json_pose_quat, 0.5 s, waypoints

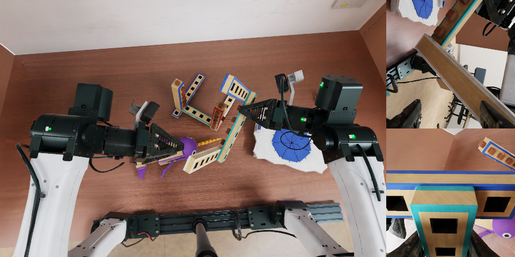R 271 -113 316, 38 88 -30, 29 -42 -86, 31. L 182 66 338, -8 -92 -38, -1 -38 93, 46. Camera 72 31 786, 32 -2 -95, -7 -100 0
{"right": {"position": [0.271, -0.113, 0.316], "rotation": [0.538, -0.807, -0.016, -0.243], "gripper": 0.031}, "left": {"position": [0.182, 0.066, 0.338], "rotation": [0.557, 0.830, -0.024, -0.030], "gripper": 0.046}}

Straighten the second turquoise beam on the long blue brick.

{"right": {"position": [0.357, -0.110, 0.301], "rotation": [0.522, -0.824, 0.221, -0.023], "gripper": 0.000}, "left": {"position": [0.207, 0.077, 0.325], "rotation": [0.529, 0.835, 0.051, 0.142], "gripper": 0.047}}
